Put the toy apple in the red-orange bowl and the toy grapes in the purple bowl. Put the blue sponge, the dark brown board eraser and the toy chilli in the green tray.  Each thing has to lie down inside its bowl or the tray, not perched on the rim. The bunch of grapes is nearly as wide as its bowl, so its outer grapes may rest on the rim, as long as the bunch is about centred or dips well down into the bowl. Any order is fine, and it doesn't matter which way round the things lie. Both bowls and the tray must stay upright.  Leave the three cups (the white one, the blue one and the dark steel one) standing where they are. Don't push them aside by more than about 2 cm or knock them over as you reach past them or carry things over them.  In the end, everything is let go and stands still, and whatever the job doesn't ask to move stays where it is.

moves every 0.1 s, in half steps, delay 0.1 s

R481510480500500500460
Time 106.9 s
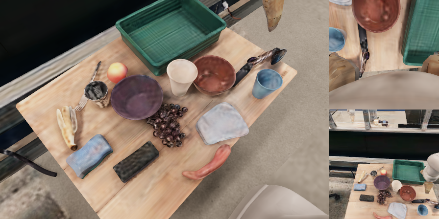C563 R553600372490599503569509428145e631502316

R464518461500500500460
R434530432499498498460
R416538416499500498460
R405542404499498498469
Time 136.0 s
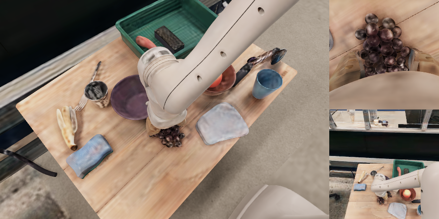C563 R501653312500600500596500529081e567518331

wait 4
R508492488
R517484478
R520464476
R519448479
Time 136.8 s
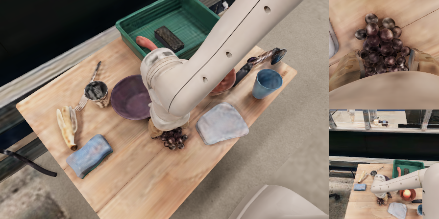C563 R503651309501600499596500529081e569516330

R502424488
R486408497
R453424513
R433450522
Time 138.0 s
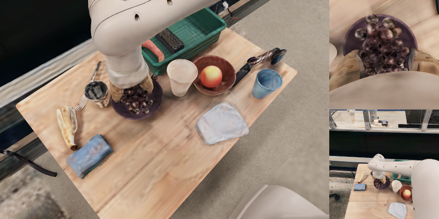C563 R477636331500600500596500529081e559518329

R499504498
R499504498
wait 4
R499514498
R499528498
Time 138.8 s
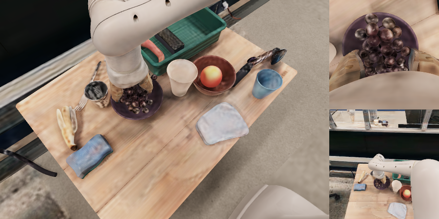C563 R477637332500600500596500529081e559519330

R502530499
R502524499
R502514499499502498518
R499506498500500500518
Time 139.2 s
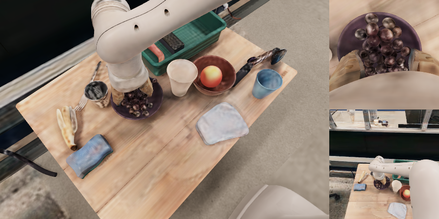C563 R477642332500600499596500529082e557521330

R500500500500500500514
hold
hold
hold
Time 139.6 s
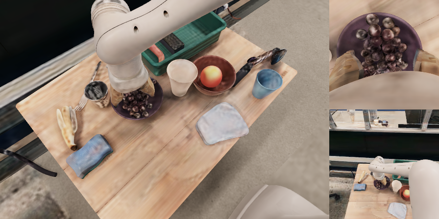C563 R477642332501600499596500529097e557521330

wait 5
R500482500
R500466500
R492444497
R488432492
R470450471501516502500
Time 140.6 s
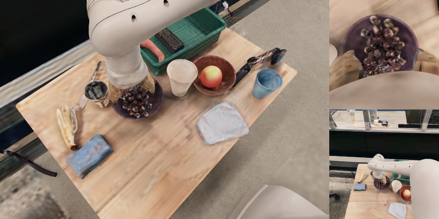C563 R477635331502600499596499528097e558518329

R453474450501532502500
R451496441501548502491
R456506447501562502491
R461512454500564500494
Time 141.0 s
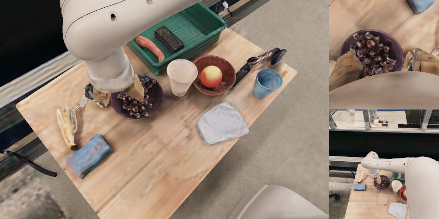C563 R469630322500600499600500497092e553516326

R465516458500566500500
R463518455500568500500
R460520452500568500500
R460520452500548500500
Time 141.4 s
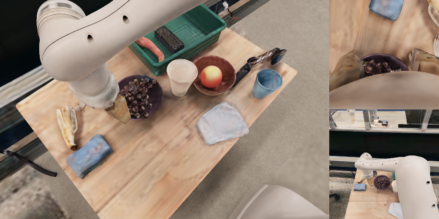C563 R462633314500600499584500446089e544518323

R464520457500526500500
R478512474500510500500
R492506492
R498502501
